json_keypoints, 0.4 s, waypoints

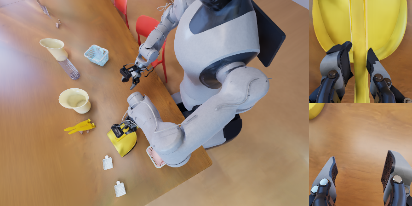R 375 -132 152, 67 36 -64, 47 -88 0, 69. L 429 138 94, 40 18 -90, 39 -92 -1, 20. Camera 335 412 969, -11 -42 -90, -97 25 0
{"right": {"points": [293.7, -175.5, 229.1, 353.8, -92.8, 152.1, 395.5, -171.2, 151.7]}, "left": {"points": [381.6, 116.5, 202.0, 437.2, 119.8, 93.9, 421.7, 156.3, 94.3]}}

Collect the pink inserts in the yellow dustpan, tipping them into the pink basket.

{"right": {"points": [293.7, -175.3, 229.1, 353.5, -92.2, 151.9, 395.8, -171.9, 151.7]}, "left": {"points": [385.7, 118.7, 197.1, 436.1, 130.8, 88.4, 428.2, 149.2, 88.6]}}
